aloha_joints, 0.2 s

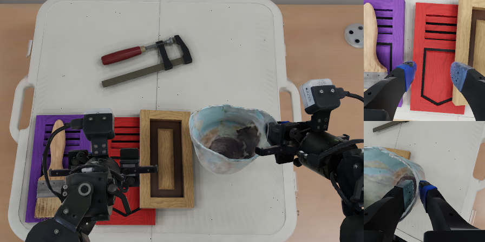R joints 13 33 -7 84 57 12 -55, 362 -170 167, 56 46 -69, 25 -89 -39, 6. L joints -12 -8 27 85 -12 29 61, 327 96 93, 49 3 -87, 4 -100 -1, 41. Camera 130 -31 832, 34 0 -94, 1 -100 0
[-0.203, -0.145, 0.467, 1.490, -0.212, 0.511, 1.058, 0.44, 0.234, 0.569, -0.123, 1.461, 0.988, 0.202, -0.966, 0.06]

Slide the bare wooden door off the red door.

[-0.184, -0.089, 0.527, 1.519, -0.151, 0.583, 1.094, 0.40, 0.234, 0.569, -0.123, 1.461, 0.988, 0.202, -0.966, 0.00]
